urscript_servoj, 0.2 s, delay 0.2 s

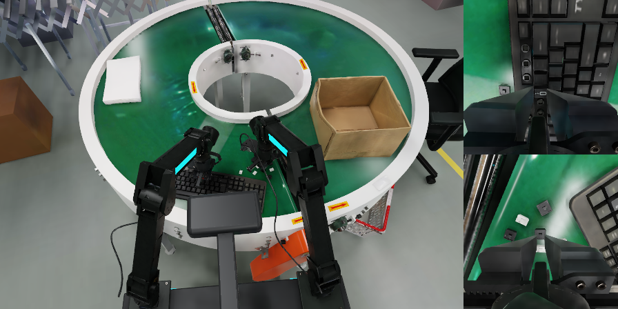R joints 16 133 107 -63 1 -26, 432 -141 28, 0 0 -100, -65 76 0, 10. L joints -23 129 101 -60 0 -99, 403 80 36, 4 1 -100, -97 26 -4, 15. Camera -143 -8 961, 57 -1 -82, -6 -100 -3
servoj([0.2834, 2.3246, 1.8626, -1.0971, 0.0148, -0.4545]) # right
rq_move(224) # right
servoj([-0.4056, 2.2527, 1.7649, -1.0527, -0.0076, -1.7201]) # left
rq_move(209) # left

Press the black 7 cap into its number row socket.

servoj([0.2846, 2.3302, 1.8424, -1.0677, 0.0159, -0.4561]) # right
rq_move(227) # right
servoj([-0.4043, 2.2561, 1.7558, -1.0386, -0.0076, -1.7203]) # left
rq_move(255) # left
